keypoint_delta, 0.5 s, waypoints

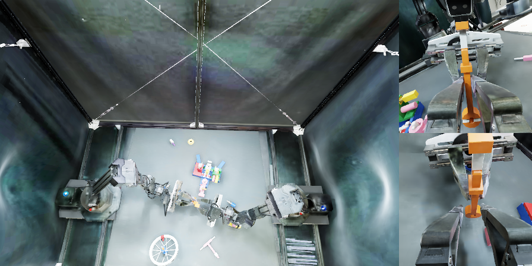R 22 1207 192, -89 28 37, 29 -29 91, 20. L 5 1184 194, 94 -5 -32, -28 36 -89, 7. Camera 1269, 2 90 43, 100 -3 0

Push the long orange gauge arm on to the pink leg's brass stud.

R488507507502500507500502499 L500500500503497506499502494
